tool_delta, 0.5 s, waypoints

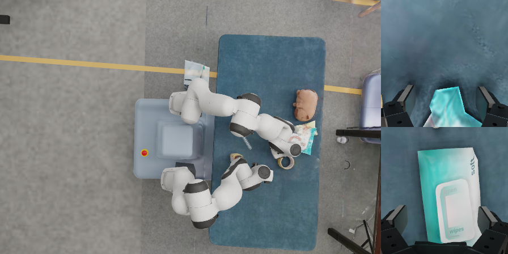R 437 1897 -305, 3 98 -19, -17 -19 -97, 73. L 626 1998 -138, -1 100 -2, -42 1 91, 62. Camera 2014, 3 100 0, 100 -3 0

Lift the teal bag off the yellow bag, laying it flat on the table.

R465481385512494526490 L499500500500500500501
